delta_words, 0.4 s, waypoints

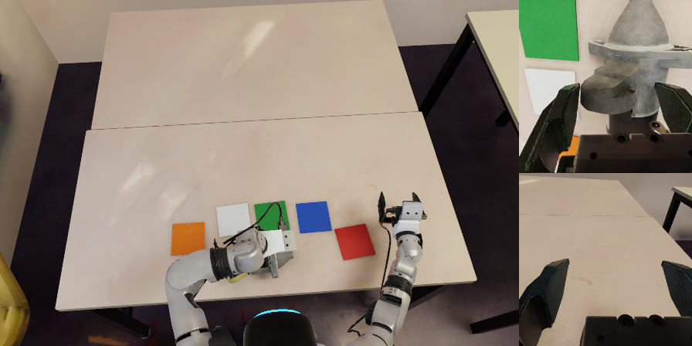R 380 984 466, 4 11 99, 100 -3 -4, 82. L 7 984 317, 12 96 26, 15 24 -96, 65. Camera 1085, 0 88 48, 100 0 0

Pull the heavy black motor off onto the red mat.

R right 0 L right 5 up 2 near 40 tipnear 5 ccw 1 tipleft 3 close 1
